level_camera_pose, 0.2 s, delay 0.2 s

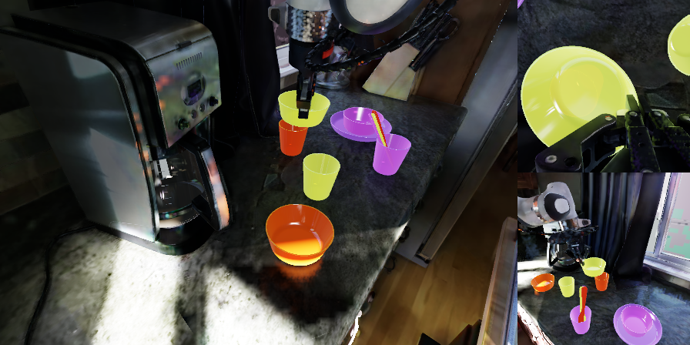R 102 259 558, 6 97 22, -20 23 -95, 5. Camera 422, 1 61 80, 100 -2 0
R525565389506597522480523405005

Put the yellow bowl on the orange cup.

R523568399508597522481523405000
